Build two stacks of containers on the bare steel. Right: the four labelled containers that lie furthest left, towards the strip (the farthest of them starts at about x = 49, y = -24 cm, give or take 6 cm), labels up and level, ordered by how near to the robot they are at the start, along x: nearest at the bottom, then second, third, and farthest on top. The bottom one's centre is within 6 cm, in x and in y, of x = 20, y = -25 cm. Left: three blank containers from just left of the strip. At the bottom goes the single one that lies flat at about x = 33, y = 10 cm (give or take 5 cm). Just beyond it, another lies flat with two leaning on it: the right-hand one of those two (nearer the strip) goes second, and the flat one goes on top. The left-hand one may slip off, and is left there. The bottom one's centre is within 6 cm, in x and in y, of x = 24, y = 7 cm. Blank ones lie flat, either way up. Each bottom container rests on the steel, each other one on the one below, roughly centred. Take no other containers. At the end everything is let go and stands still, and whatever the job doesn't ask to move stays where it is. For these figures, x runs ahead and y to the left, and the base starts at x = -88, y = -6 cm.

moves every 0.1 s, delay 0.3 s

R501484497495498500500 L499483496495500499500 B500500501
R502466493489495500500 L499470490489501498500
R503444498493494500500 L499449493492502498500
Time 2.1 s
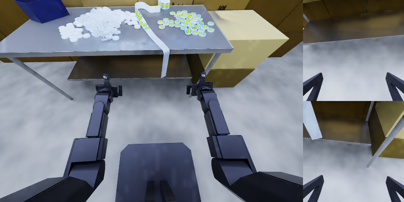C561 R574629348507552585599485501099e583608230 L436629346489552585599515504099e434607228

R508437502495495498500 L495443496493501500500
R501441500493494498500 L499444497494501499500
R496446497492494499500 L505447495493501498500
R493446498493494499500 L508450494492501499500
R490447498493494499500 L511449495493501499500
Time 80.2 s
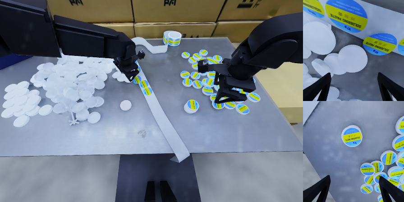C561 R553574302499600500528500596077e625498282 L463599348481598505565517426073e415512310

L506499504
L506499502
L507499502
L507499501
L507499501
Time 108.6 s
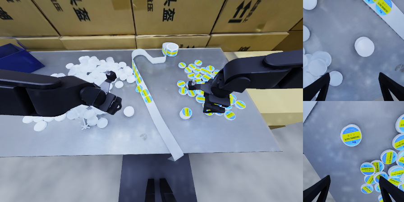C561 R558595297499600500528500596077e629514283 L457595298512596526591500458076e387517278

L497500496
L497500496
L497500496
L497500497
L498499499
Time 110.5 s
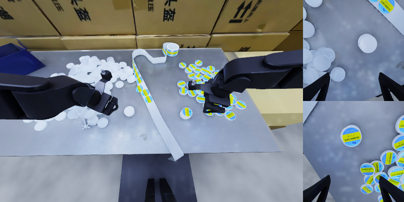C561 R558595297499600500528500596077e629514283 L455594297512596526591500458076e384516274

done
